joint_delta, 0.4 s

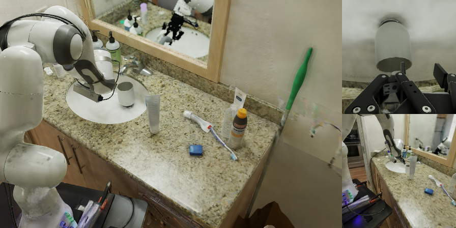R joints 1 33 -1 -111 -111 172 127, 678 52 1, 61 -13 -78, 29 95 7, 50. Camera -371 -501 952, 69 16 -71, 23 -97 0

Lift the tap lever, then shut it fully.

R496336491359783494199500
